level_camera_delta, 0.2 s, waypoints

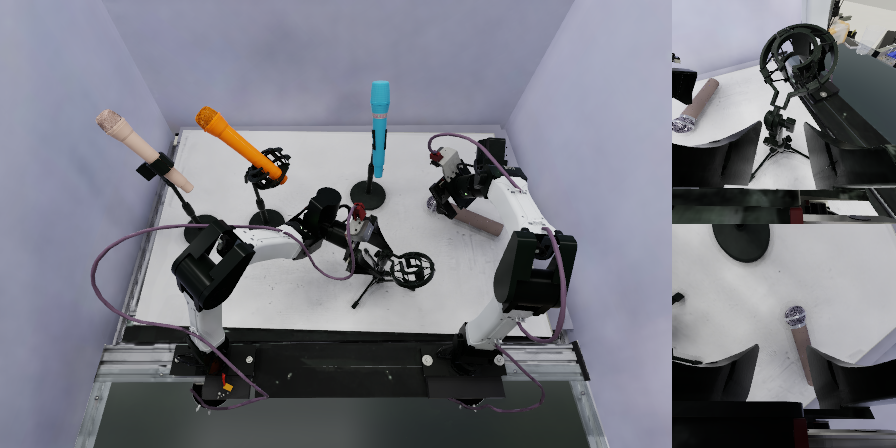R 311 831 557, -35 81 48, 71 -10 70, 74. L 117 804 362, 90 10 -42, -42 1 -91, 64. Camera 966, 0 87 50, 100 0 0

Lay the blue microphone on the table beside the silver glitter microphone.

R466450513527511519501 L460493523503491495501
